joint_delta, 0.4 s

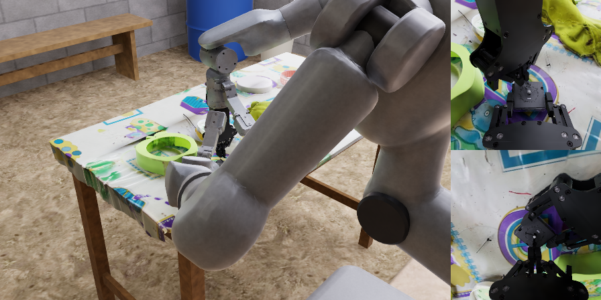R joints 76 -7 -113 -42 -2 -25 65, 461 34 48, -4 1 -100, 25 97 0, 2. L joints -21 42 59 -81 -34 -2 -22, 432 56 27, 45 -77 -45, -86 -51 0, 47. Camera -249 744 658, 60 -61 -52, -72 -70 0

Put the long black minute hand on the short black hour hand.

R487492495520494493491498 L500501502500500505498456
